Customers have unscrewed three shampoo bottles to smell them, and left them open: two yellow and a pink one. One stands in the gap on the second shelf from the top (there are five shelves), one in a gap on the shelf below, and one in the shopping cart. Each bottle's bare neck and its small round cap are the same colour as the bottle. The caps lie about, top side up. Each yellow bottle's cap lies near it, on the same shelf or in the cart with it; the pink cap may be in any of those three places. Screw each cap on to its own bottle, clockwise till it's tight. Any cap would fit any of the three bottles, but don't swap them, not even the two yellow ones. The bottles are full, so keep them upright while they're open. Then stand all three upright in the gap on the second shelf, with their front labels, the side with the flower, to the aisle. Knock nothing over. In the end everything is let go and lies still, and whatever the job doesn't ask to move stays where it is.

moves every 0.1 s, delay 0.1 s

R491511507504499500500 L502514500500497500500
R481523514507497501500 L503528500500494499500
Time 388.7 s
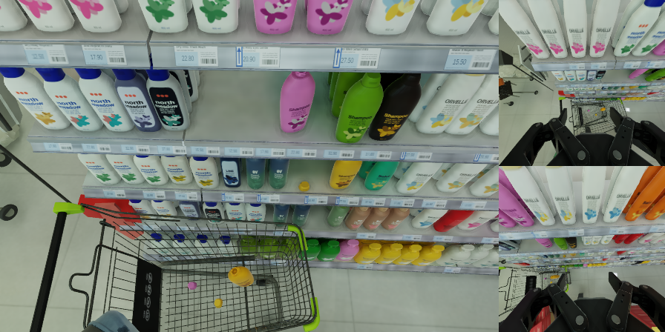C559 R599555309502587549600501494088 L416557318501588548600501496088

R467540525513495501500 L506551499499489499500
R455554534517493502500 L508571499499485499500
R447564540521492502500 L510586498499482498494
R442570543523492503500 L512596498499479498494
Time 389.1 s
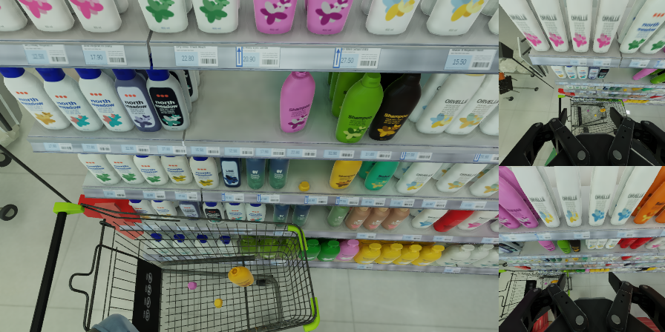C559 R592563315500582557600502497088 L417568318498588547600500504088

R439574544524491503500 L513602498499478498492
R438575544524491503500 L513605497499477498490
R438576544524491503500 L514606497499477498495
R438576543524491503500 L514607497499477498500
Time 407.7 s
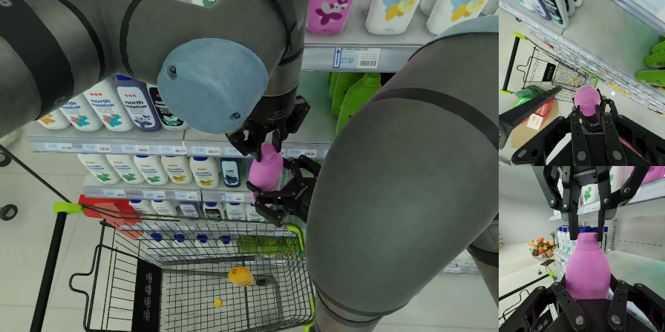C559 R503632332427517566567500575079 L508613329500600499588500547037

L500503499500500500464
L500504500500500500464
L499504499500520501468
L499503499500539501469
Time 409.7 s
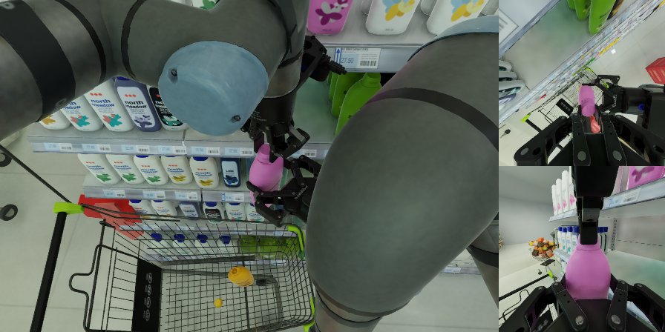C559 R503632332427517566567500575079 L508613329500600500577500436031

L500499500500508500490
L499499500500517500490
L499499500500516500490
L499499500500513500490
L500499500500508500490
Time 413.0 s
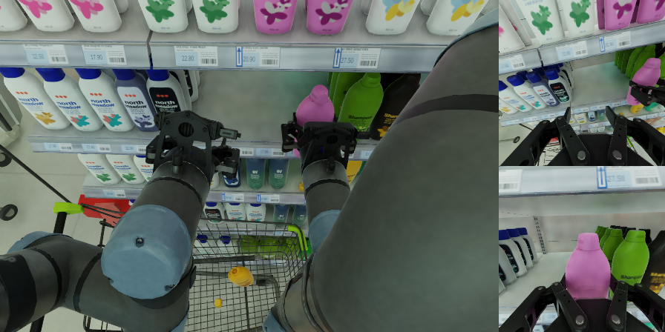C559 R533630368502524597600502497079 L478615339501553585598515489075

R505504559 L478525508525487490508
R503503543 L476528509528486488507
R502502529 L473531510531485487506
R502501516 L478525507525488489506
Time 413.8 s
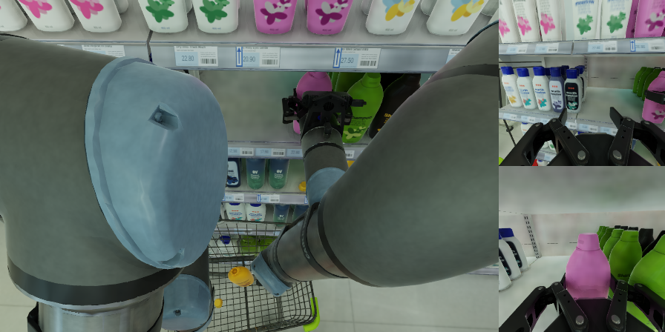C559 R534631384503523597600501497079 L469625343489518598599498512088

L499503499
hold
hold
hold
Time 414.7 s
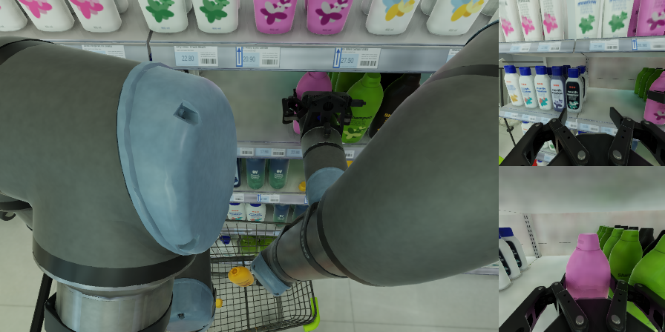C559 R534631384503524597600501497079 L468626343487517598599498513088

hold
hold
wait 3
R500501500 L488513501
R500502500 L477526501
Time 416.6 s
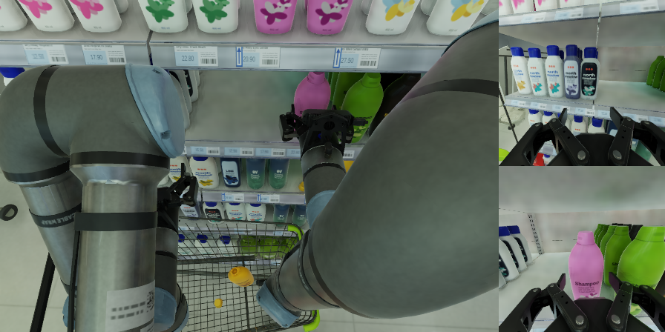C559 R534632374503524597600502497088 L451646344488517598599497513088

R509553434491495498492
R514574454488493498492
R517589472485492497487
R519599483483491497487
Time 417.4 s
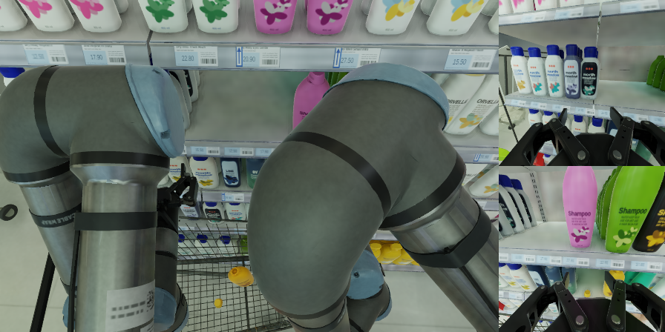C559 R539664352494542591600499507075 L451646344488517598599498513088

R521608494482490498488
R521608494482490498490
R521608495482490497488
R521608495481490497490
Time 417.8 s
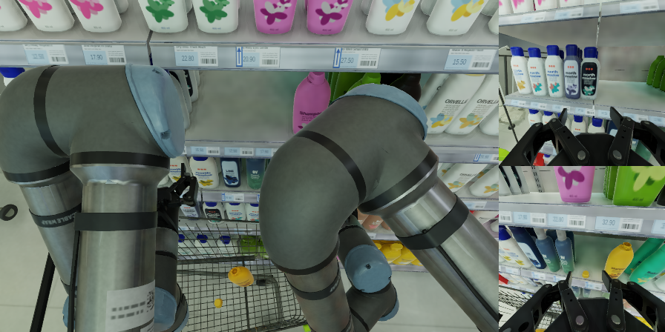C559 R544693351487557581599499517064 L451646344488517598599498513088

R514598513484491498491
R507588531486493498493
R499566544490495499495
R494546551494497499500
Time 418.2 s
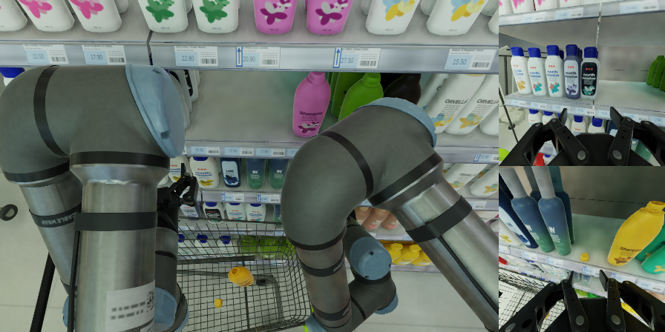C559 R547717353483568571597500524055 L451646344488517598599498513088

R494528540497498499500
R495515527
R498508515
R499505507
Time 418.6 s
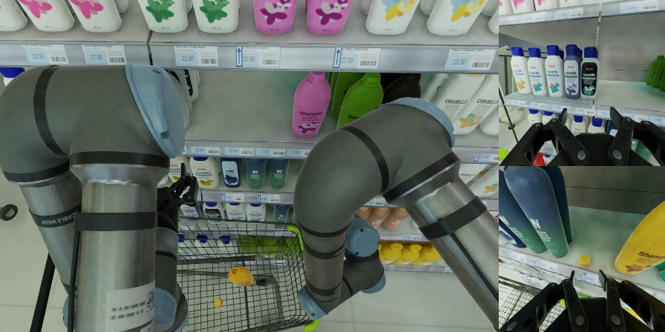C559 R546725363481570568597500526053 L451646344488517598599498513088

R500503503
R501502501
hold
hold
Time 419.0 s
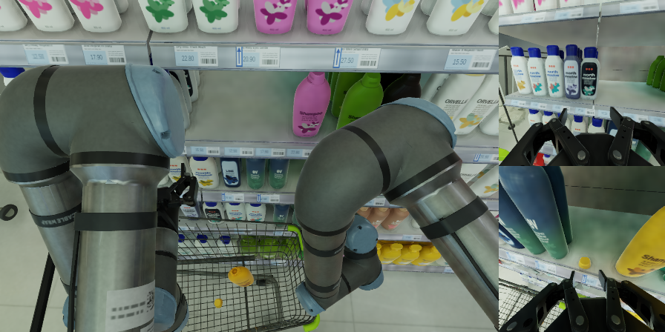C559 R546726365482571568596500526053 L451646344488517598599498513088

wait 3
R496503513
R491507526
R490511532
R490513533
R491516528
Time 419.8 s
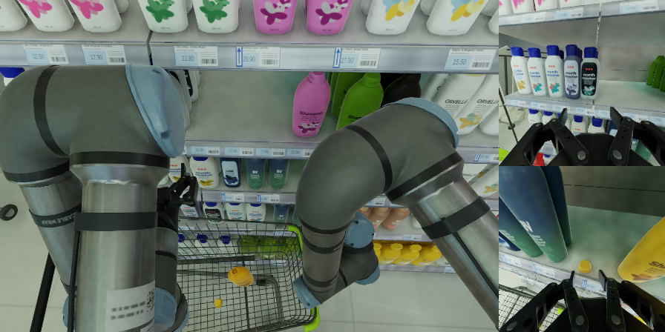C559 R544728369482571568596499526053 L451646344488517598599497513088

R493517523
R495513516
R497509510
R498505506500500500485
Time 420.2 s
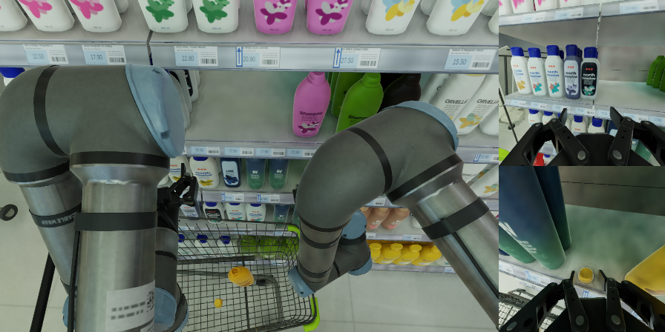C559 R543731375482571568596499526053 L451646344488517598599497513088

R499503503500500501485
R499501501500500500478
R500500500500500500478
R500499499500500500460
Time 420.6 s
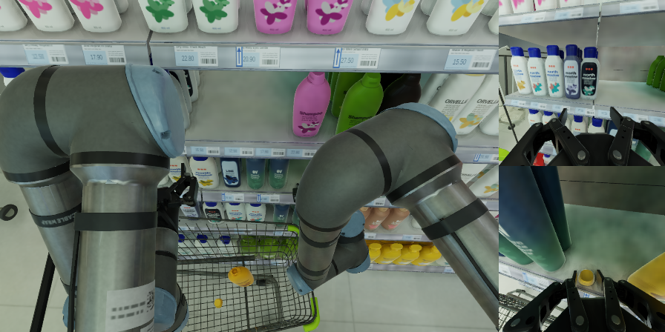C559 R542733376481571568596500527041 L451646344488517598599497513088

R500499499500500500463
R500499499500500500467
R500499499500500500469
R502490492500500500469
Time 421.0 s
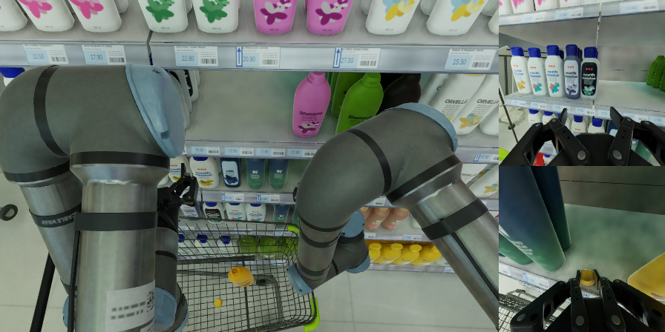C559 R542733376481571568596500527032 L451646344488517598599497513088

R504481486500500500469
R508476468
R512473453
R518471435
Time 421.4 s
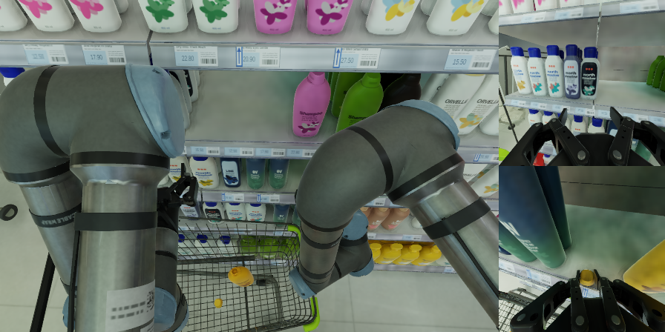C559 R544730372482571568596500526032 L451646344488517598599497513088

R522470422
R528457423500496500490 L514507501
R532444428500491500490 L527514502
R536429442500486500490 L550525503
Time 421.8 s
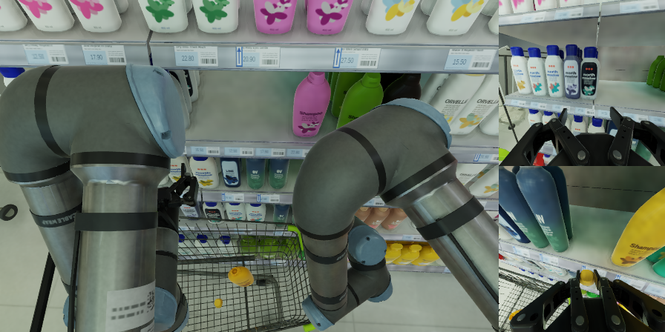C559 R549722355481571568596500527032 L452646344487517598599498513088

R538417455500482501490 L568533504
R540410464500480501490 L582540505
R541406469501479501490 L590543505
R541404472501478500490 L595545505
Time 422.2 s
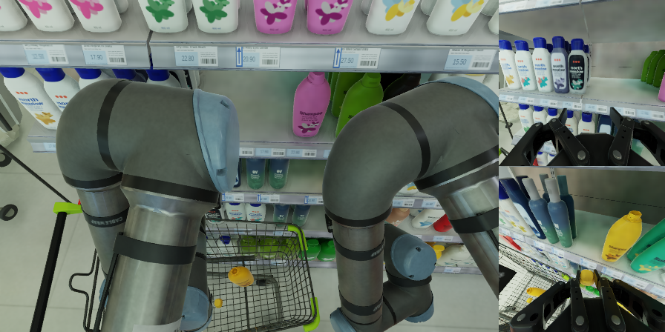C559 R557707344474571565593500538032 L463652345487517598599498513088

R541403472501478500490 L597546505
R542403473501478500490 L598546505
R542403473501478500490 L599547505
R542403473501478501490 L599547505
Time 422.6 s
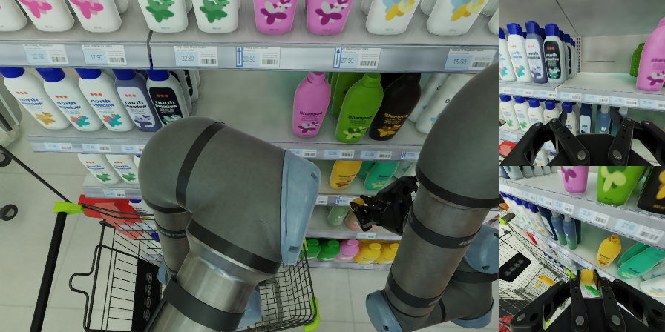C559 R568681337461571558583500556032 L489665347487517598599498513088

R542402472500478501490 L599547504
R542402472500478501490 L599547504
R542401472500478501490 L599547504
R541404473501479501490 L598546504
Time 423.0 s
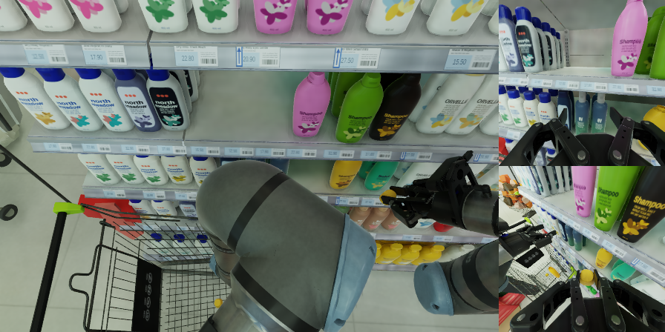C559 R578658331451572549571500570032 L512676349487517598599498513088

R539406474501480501490 L598546505
R533420478501483501490 L598546505
R527433482501486501490 L598547505
R518454487501491500490 L598547505
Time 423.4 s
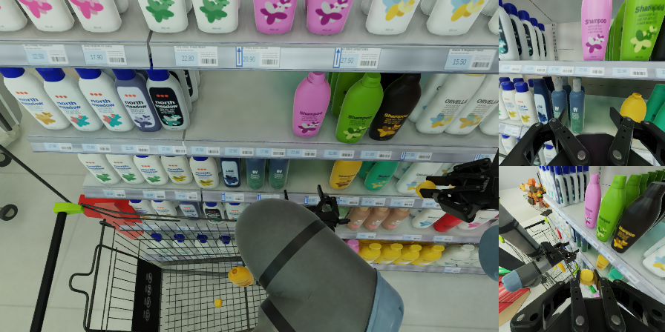C559 R586639326443571541559501580032 L533686351487517598599498513088

R511470492501494500490 L598547504
R506483496501497500490 L596546508
R503491499 L594546511
R502495501 L573536522
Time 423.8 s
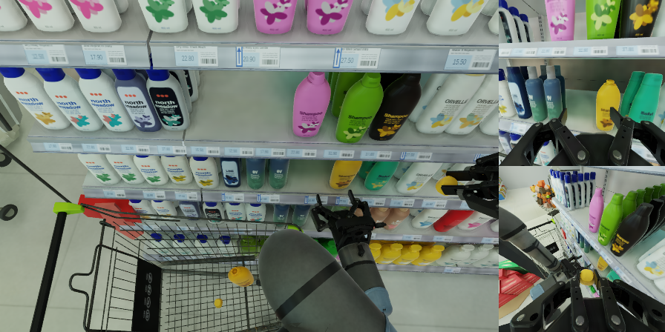C559 R591629322440571537553500585032 L559699353487517598599498513088

R501497501 L552526532
R501497501 L530516528
R500498501 L516509521
L507505513
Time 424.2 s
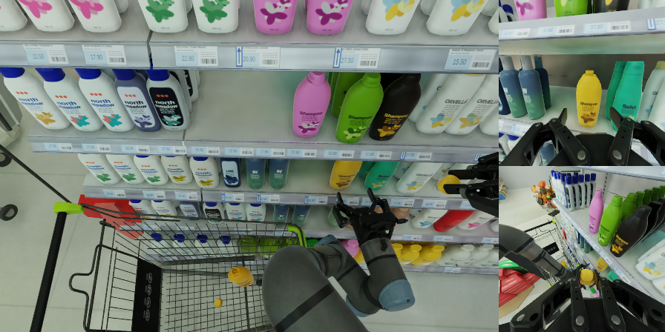C559 R591628322440571537553500585032 L574706359487517598599497513088

L503502506
L501501503
hold
hold
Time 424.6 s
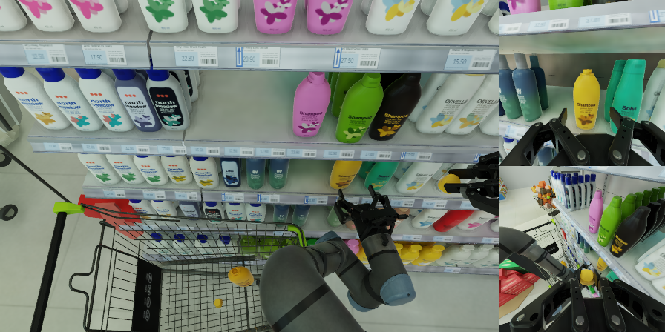C559 R591627323440571537553500585032 L575707362487517598599497513088

hold
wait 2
R493511492 L497501511500503500500
R487521484 L495502522500506500500
R487520485 L494502532500506500500
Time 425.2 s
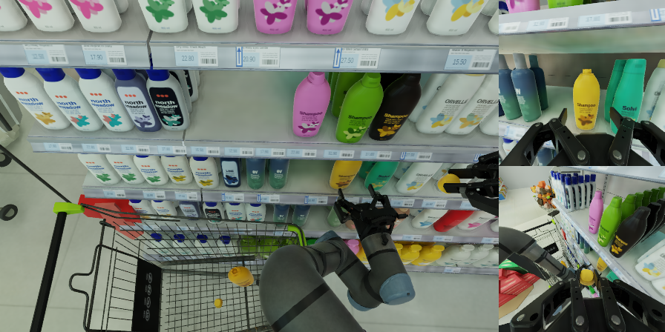C559 R590628322440571537553500585032 L575707363488517598599498512088

R490516488 L494502538500505500500
R494510492 L495501542500503500500
R497505496 L496500544
R499502498 L497500543
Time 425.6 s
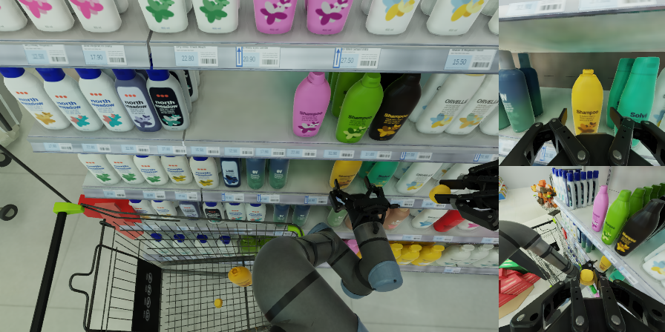C559 R588632319440571537553500585032 L573708371492517598600498508088

L497500543
L498500532
L498500522
L499500512500500500460
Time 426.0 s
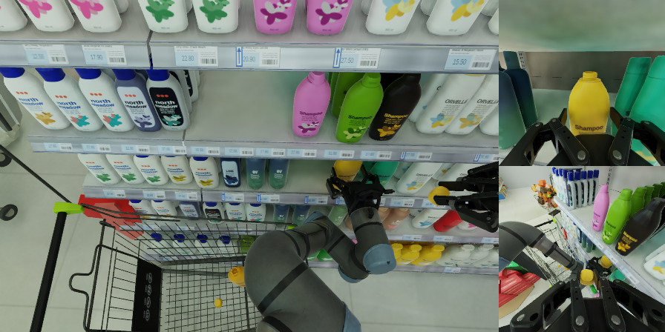C559 R588632319440571537553500585032 L572708381493517598600498508088

L499500506500500500460
L500500503500500500460
hold
L500500501500500500460
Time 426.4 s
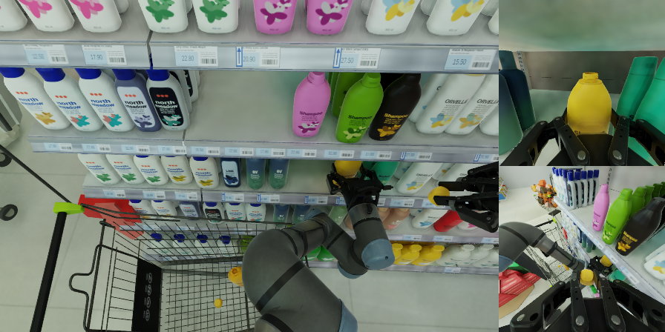C559 R588633319440571537553500585032 L572708383493517598600498508080

L500500500500500500460
L500494492500500500460
L501488485
L502487466
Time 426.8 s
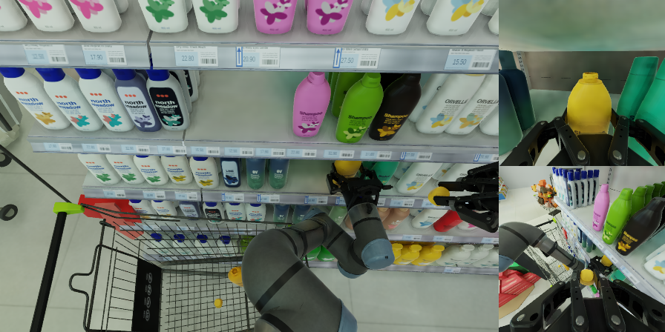C559 R588633319440571537553500585032 L572708383493517598600498508079

L505487448
L507487430
L507490417
L508481411500503499490
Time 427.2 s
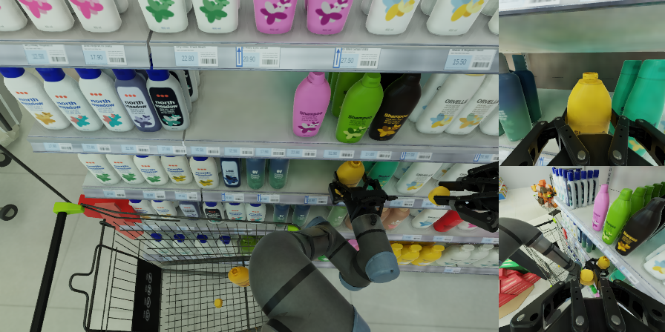C559 R588632319440571537553500585032 L573706372493517598600498508079

L508472409500505499490
L509451420500512499490
L510434431500518499490
L510419442501523499490
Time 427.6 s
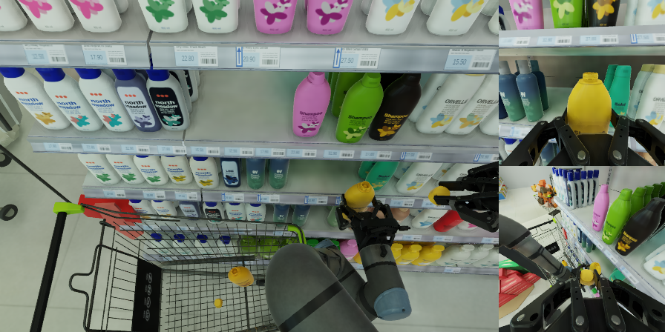C559 R588632319440571537553500585032 L575701352497518598600498503079

L510410450501526499490
L510407455501527499490
L510406458501527499490
L508418464501524499490
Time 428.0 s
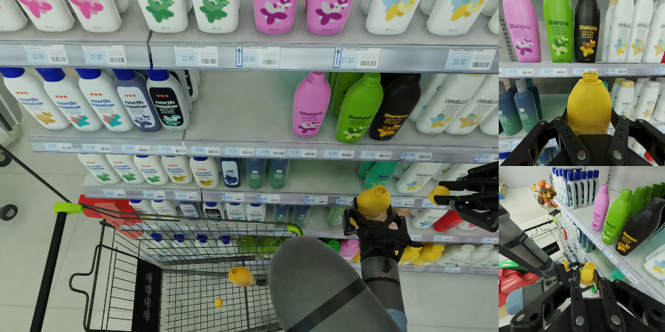C559 R588632319440571537553500585032 L577682339517518597599498483079

L506429471500520499490
L504450479500514500490
L502467487500509500490
L501480492501505500490
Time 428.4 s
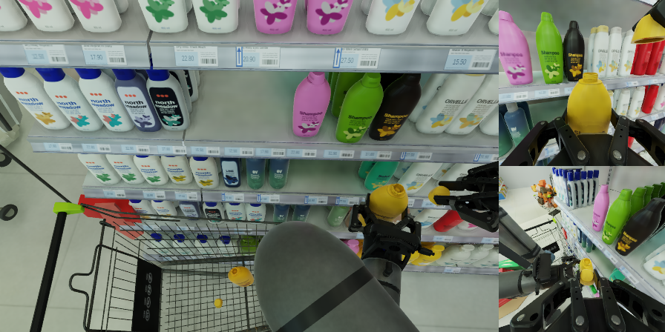C559 R588632319440571537553500585032 L579665332534518592594498466079

L500488496
L500492498
L500494499
L500495500
